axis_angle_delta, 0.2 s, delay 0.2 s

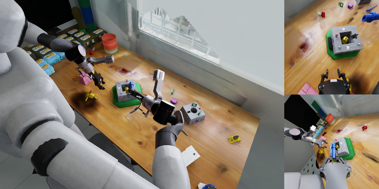R 378 -76 142, 22 88 -41, 64 -45 -62, 16. L 338 163 41, 26 -22 -94, -64 -76 0, 41. Camera 49 -447 735, 45 43 -78, 69 -73 0

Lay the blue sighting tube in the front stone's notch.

right position: -1.3 1.7 -2.2; rotation: 0.69 0.72 -0.02 6.0; gripper: 0.0
left position: 0.0 0.0 0.0; rotation: -0.67 -0.39 -0.63 0.1; gripper: 4.2
